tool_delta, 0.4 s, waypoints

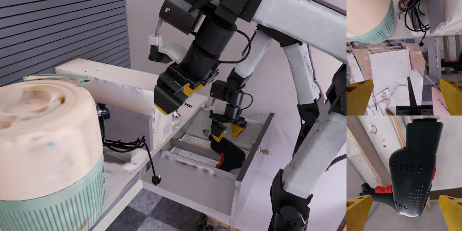R 211 660 945, -16 96 -21, 76 26 59, 94. L 8 277 537, -40 89 23, 51 0 86, 94. Camera 591, 0 51 86, 100 0 0

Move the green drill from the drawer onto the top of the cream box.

R500513554515499499500 L500500500
